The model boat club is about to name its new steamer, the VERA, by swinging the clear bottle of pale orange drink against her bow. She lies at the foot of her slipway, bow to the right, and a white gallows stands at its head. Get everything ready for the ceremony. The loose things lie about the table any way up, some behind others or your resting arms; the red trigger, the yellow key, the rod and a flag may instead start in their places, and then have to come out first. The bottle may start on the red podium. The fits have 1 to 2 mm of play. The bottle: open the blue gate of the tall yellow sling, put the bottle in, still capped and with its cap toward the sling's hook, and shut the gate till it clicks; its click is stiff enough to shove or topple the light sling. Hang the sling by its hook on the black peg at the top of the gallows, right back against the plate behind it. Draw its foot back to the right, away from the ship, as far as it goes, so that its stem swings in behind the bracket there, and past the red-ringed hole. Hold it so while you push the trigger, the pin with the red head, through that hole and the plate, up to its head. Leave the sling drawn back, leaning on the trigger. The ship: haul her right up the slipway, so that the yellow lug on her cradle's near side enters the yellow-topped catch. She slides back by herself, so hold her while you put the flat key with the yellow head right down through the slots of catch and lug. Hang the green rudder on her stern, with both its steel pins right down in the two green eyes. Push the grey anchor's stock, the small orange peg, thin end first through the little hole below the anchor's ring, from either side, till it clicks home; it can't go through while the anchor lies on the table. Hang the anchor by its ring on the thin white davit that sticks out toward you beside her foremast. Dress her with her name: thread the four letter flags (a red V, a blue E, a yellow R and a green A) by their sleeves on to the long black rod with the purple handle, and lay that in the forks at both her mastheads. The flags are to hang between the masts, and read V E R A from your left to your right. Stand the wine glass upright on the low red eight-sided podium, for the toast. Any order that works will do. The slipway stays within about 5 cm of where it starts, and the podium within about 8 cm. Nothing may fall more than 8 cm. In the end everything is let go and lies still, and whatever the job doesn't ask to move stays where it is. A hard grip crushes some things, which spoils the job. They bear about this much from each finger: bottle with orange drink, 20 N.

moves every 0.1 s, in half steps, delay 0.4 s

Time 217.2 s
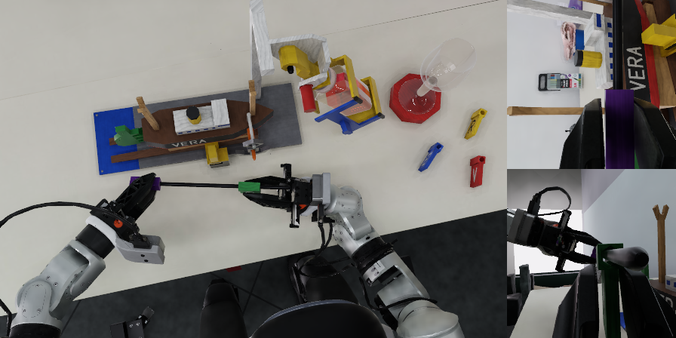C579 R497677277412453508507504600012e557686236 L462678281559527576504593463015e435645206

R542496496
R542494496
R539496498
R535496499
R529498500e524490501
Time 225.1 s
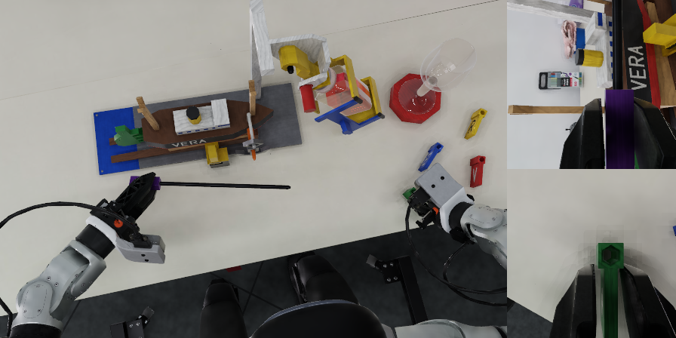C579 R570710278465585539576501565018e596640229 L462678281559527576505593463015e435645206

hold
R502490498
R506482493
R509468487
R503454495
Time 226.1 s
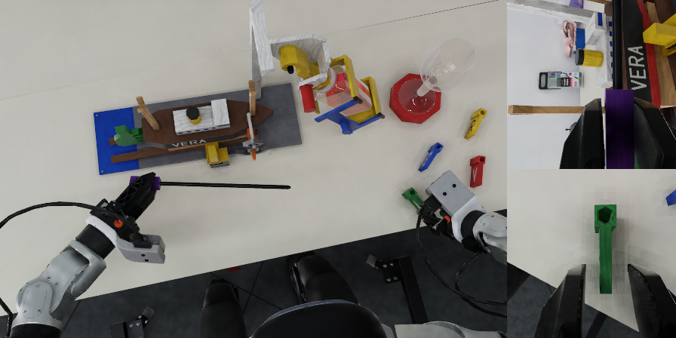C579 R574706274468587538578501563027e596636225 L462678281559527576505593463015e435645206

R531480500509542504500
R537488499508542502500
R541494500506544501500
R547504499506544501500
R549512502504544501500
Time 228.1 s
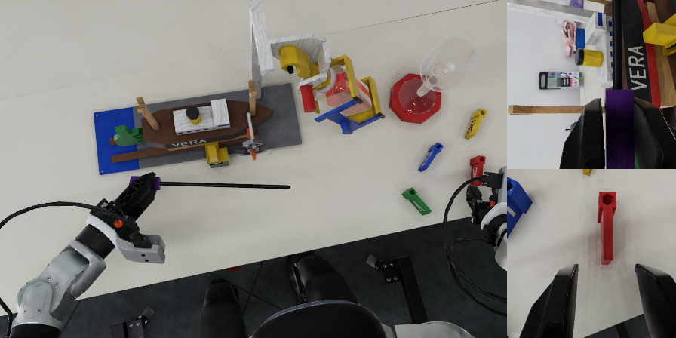C579 R598703282512576564599498484034e595649213 L462678281559527576505593463015e435645206

hold
R501510506
R501520515
R504534521498498500500
R507542524496496497500
R507538516495496497500
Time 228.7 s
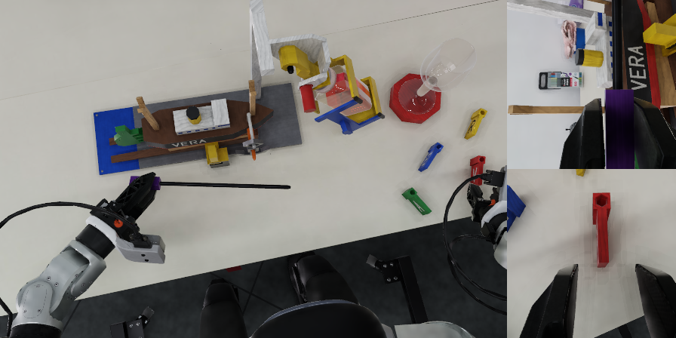C579 R598704283514576564598498481034e595650214 L462678281559527576505593463015e435645206

R507532507495496497500
R506520501
R504510503
R502506500
hold
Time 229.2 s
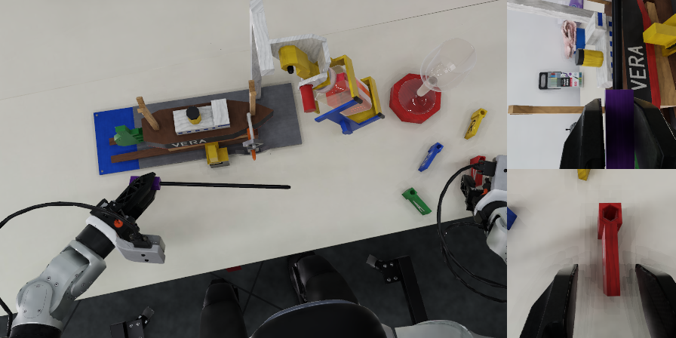C579 R598710288512576564598499482034e595654219 L462678281559527576505593463015e435645206

R500500500500500500465
R500500500500500500465
R500500502500500500480
R498500502500500500494
R500500500500500500494
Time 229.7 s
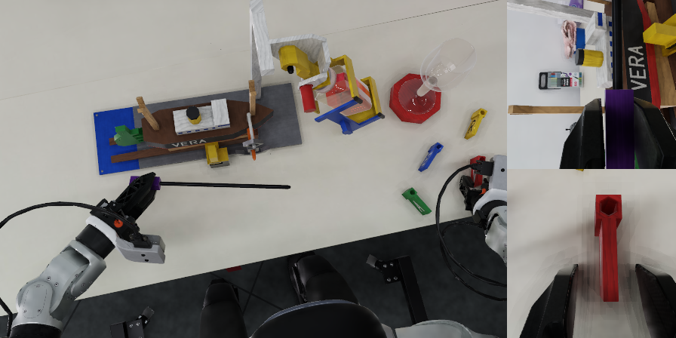C579 R599712288512577563599498483027e595655220 L462678281559527576505593463015e435645206

R500500498500500500494
hold
hold
R500484500
R498468500
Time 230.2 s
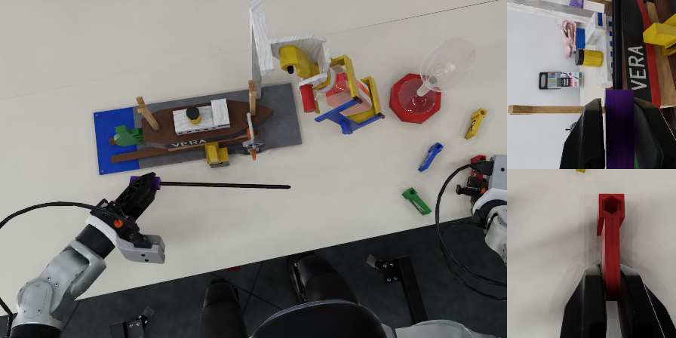C579 R599712288512577563599498483007e595655220 L462678281559527576505593463015e435645206

R498458502
R494452507
R497468505
R495482505
R497492505
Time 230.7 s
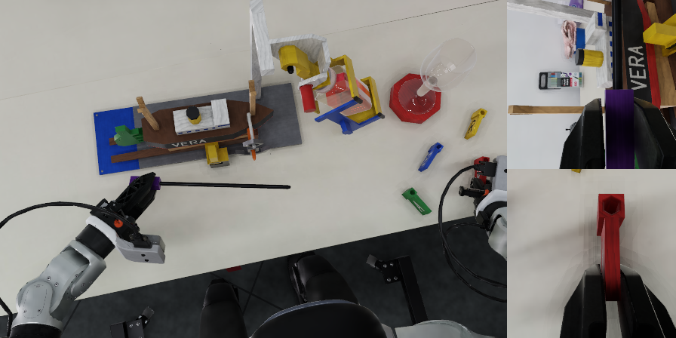C579 R600710287513577563599497483007e595653220 L462678281559527576505593463015e435645206

R500496502
hold
hold
hold
hold
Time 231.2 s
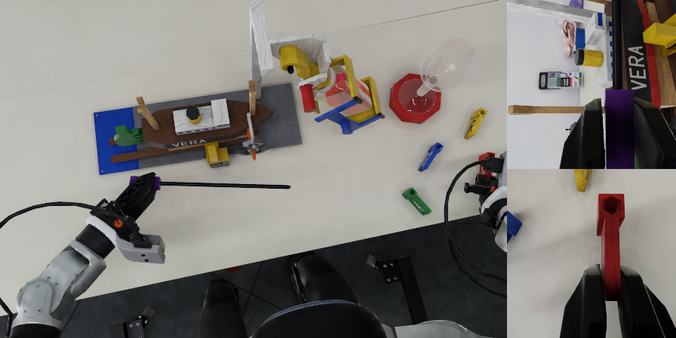C579 R599705288513577563599498483007e596650219 L462678281559527576505593463015e435645206

hold
R484496497504496509494 L527500508
R469490492509494518494 L558500514
R472488496509496516494 L551500512
R458480497512494521494 L555502511
R442476492516490530494 L564504515
R453482492513492525494 L553502511
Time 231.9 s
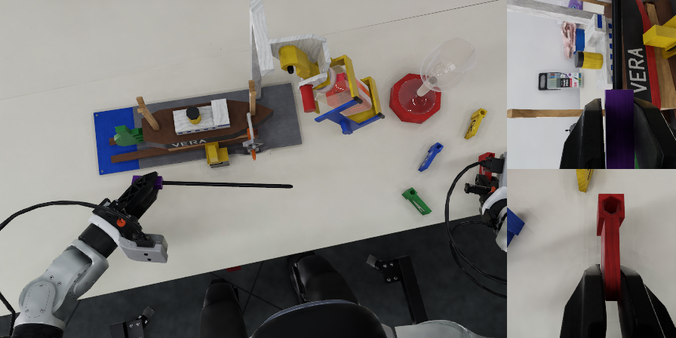C579 R598705287510576564599500484007e596650218 L464678282559527576505593463015e435646206

R450476496515490526494 L524504503
R440472492516488532494 L504506499
R427468487519486539494 L504502499
R425466487518486541494 L504502499
R425466489518484541494 L504500499
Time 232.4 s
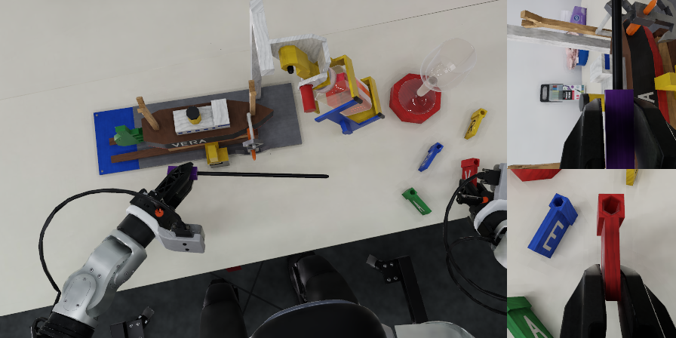C579 R589701285494571570598518490007e595651212 L476678285559526577506593464015e435651208

R425466487518484542494 L504500499
R426466485516484542494
R426470481514484542494
R426470481514484542494
R426470483513484544494
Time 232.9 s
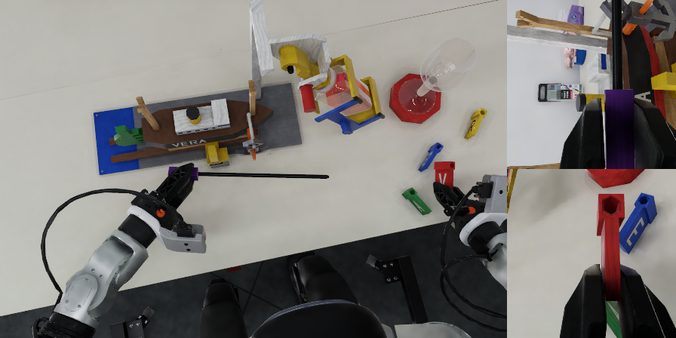C579 R575695283468557576589545504007e593653206 L476678284558527576505593463015e435651208

R426468485515482544494
R426468483513482544494e477538491
R428472481513482544494e475542493
R429474479512482543494
R429476479512482541494
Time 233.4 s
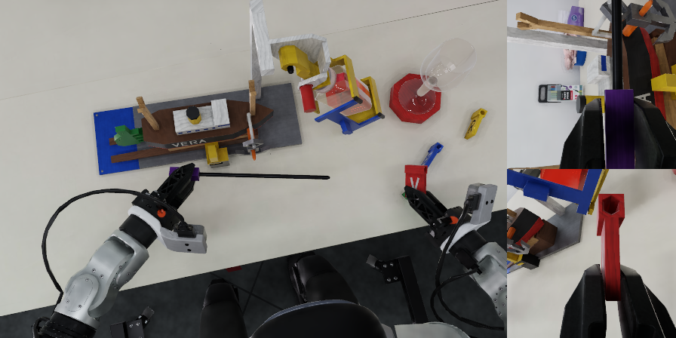C579 R560688280445534576570568520007e590657203 L477678284559527576505593463015e435651208

R433476480512482541494
R452484486508488528494
R458488485507490526494
R460488488507490526494
R458488487508490528494
